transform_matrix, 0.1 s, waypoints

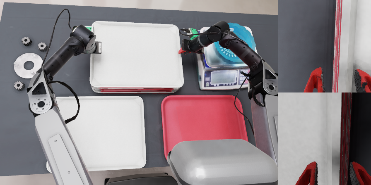R 619 -151 143, 9 27 -96, -4 -96 -27, 24. L 630 293 140, 27 0 -96, -3 -100 -1, 24. Camera 183 206 1010, 27 -14 -95, -7 -99 13
right matrix: 0.995 -0.043 0.093 0.619 -0.066 -0.962 0.266 -0.151 0.078 -0.271 -0.959 0.143; gripper: 0.024
left matrix: 0.962 -0.028 0.272 0.630 -0.029 -1.000 0.000 0.293 0.272 -0.008 -0.962 0.140; gripper: 0.024

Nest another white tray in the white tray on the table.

right matrix: 0.996 -0.038 0.081 0.619 -0.059 -0.962 0.266 -0.148 0.068 -0.270 -0.960 0.141; gripper: 0.025
left matrix: 0.961 -0.028 0.275 0.633 -0.026 -1.000 -0.012 0.290 0.276 0.005 -0.961 0.138; gripper: 0.025
